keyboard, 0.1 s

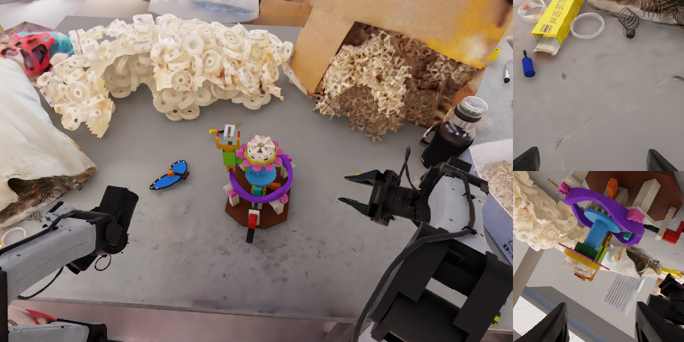R 196 568 382, -74 41 53, -32 48 -82, 45. L -417 683 310, -76 61 22, 37 13 92, 68. Camera 761, 0 80 61, 100 0 0

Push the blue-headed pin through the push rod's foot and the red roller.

L> a23 f9 s11 i1 q5 j1 x1
